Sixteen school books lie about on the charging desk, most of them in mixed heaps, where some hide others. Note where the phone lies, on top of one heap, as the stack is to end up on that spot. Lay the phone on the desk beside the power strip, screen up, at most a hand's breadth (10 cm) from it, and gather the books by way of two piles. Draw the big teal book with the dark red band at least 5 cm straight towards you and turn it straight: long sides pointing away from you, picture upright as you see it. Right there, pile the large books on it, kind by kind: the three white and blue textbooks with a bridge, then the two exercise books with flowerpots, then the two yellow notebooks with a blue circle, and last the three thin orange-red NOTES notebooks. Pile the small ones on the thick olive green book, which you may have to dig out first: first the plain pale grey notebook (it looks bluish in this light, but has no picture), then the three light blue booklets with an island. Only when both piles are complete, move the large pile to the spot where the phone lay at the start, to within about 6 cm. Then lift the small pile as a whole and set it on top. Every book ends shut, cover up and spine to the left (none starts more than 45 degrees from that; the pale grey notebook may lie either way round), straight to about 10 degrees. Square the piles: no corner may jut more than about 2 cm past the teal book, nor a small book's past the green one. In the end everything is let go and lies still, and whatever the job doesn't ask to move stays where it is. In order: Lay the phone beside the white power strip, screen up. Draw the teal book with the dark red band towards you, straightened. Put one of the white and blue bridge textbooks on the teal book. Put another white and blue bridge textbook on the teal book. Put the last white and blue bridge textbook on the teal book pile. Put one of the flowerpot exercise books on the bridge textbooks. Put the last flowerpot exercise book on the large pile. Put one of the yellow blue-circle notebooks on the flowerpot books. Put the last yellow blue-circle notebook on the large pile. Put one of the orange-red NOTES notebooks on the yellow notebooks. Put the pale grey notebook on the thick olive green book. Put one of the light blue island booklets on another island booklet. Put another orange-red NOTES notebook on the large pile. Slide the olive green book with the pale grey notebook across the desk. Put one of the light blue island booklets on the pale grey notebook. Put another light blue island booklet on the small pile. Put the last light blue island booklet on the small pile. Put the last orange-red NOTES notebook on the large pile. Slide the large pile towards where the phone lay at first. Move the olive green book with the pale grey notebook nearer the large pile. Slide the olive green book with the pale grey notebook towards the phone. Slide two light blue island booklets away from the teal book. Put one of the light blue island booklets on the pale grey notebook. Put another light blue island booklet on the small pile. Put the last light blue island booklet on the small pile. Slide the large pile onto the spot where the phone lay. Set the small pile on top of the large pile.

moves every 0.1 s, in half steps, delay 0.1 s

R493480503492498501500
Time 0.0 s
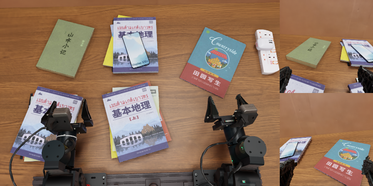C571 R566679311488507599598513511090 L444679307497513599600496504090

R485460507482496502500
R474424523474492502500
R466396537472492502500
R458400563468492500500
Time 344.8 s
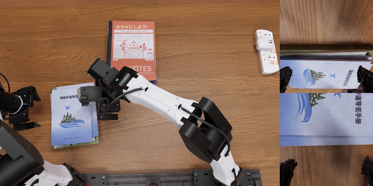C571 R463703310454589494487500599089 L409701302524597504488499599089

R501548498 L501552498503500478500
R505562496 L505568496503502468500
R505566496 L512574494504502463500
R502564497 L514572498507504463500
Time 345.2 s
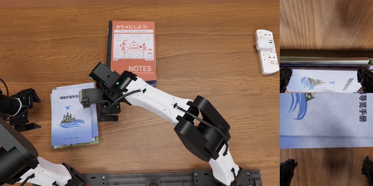C571 R463713310454589495487499599089 L408711302536593505486500599089

R498556496 L517564500507504473500
R495554497 L522560501505504482500
R495542497 L523546499504502488500
R497532498 L524538497501502488500
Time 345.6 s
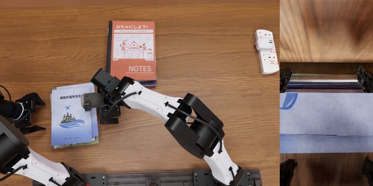C571 R462720309454589494486500599089 L408718303542591507487498599089

R498518499 L520526497500502490500
R499508502 L517518497499502492500
R500504503 L517514497500502493500
R502504504 L516512499500502493500
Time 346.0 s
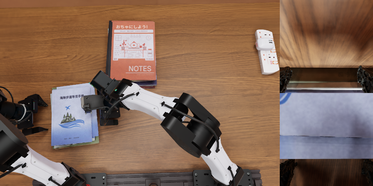C571 R462722309454589493486500599089 L409720303542590507487499599089

R502504504 L517512497500502493500
R502504504 L514510498500502493500
R502502504 L512510496500502493500
R502502504 L508506499
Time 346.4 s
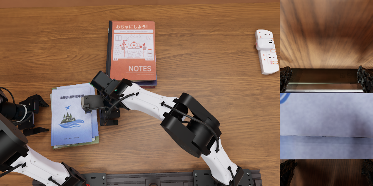C571 R462723308455589493486500599089 L410721302544589507487499599089

L504502501
hold
hold
hold
